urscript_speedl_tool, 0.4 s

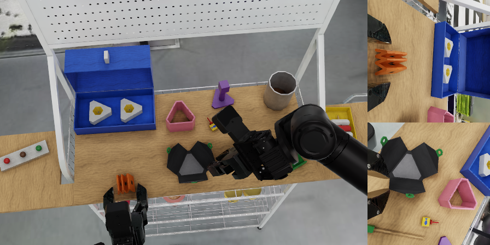R 85 937 339, -35 90 27, 73 9 68, 20. L -150 977 282, -15 51 85, 99 0 17, 60. Camera 1100, 0 90 43, 100 0 0

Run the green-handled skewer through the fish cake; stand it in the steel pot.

speedl(in_tool([-0.060, 0.095, -0.022, -0.23, -0.11, 0.34]), a=5) # right
rq_move(198) # right
speedl(in_tool([-0.001, 0.002, -0.001, 0.00, 0.00, 0.00]), a=5) # left
rq_move(94) # left
